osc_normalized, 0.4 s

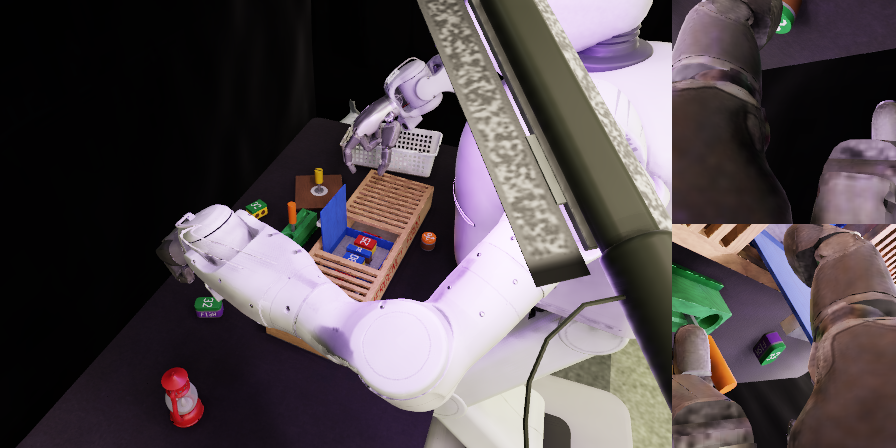R 397 -147 141, -14 41 -90, -99 -15 9, 51, tips -54 -64 202, -51 -126 202, -26 -77 96, -5 -81 91, 14 -87 80. L 557 256 143, 6 -33 -94, 98 17 0, 60, tips -49 61 200, -48 131 199, -22 72 103, -2 75 100, 16 82 88. Camera 82 756 804, 30 -69 -66, -91 -40 1

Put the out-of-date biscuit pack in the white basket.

[-0.106, 0.123, -0.111, -0.076, -0.003, 0.045, -0.15, 0.000, 0.000, 0.000, 0.000, 0.000, 0.000, 0.000, 0.000, 0.000, 0.000, 0.000, 0.000, 0.000, 0.000, 0.000, 0.000, 0.000, 0.000, 0.000, 0.000, 0.000, -0.31, 0.000, 0.000, 0.000, 0.000, 0.000, 0.000, 0.000, 0.000, 0.000, 0.000, 0.000, 0.000, 0.000, 0.000, 0.000]
